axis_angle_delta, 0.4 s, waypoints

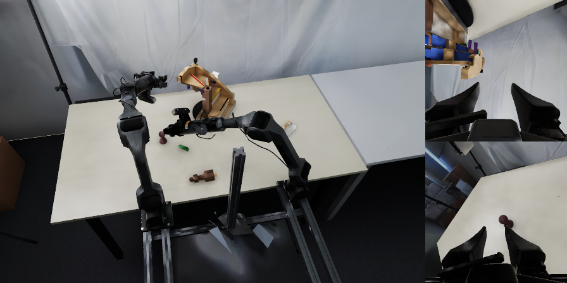R 349 195 126, 50 67 -55, 48 -74 -47, 37. L 561 207 268, 76 -57 -32, 59 81 -3, 60. Camera -560 166 1146, 62 -12 -78, -18 -98 0

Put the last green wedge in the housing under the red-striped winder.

right position: -2.2 -4.1 -4.6; rotation: -0.85 -0.06 0.52 31.3
left position: 0.0 0.0 0.0; rotation: 0.61 -0.79 -0.06 0.1; gripper: 6.0
